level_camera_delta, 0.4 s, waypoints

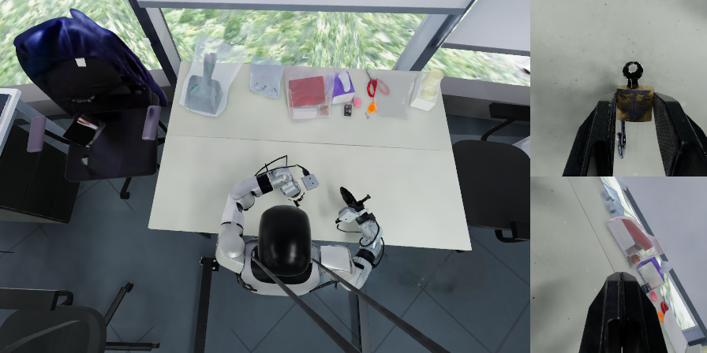R 291 944 270, -48 7 88, 48 -81 33, 0. L 135 996 262, 30 95 8, 43 -6 -90, 25. Camera 1042, 1 95 32, 100 -1 0

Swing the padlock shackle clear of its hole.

R504498499501501500500 L493522493500501511485
